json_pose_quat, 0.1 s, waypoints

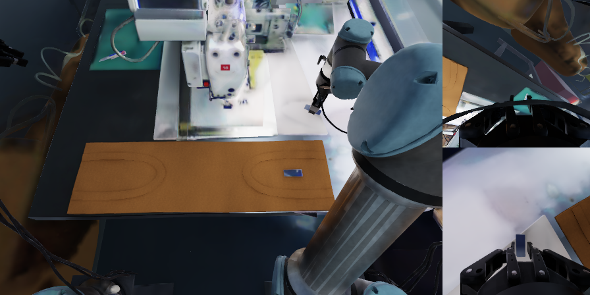R 597 -339 31, 0 0 -100, -85 52 0, 33. L 671 599 188, 33 -47 -82, 82 58 0, 36. Camera 69 0 753, 46 -1 -89, -1 -100 1
{"right": {"position": [0.597, -0.339, 0.031], "rotation": [0.002, -0.487, 0.873, 0.001], "gripper": 0.033}, "left": {"position": [0.671, 0.599, 0.188], "rotation": [0.268, 0.439, 0.846, -0.141], "gripper": 0.036}}

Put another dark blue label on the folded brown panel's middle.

{"right": {"position": [0.597, -0.338, 0.026], "rotation": [0.004, -0.486, 0.874, 0.000]}, "left": {"position": [0.671, 0.599, 0.187], "rotation": [0.267, 0.443, 0.844, -0.142]}}
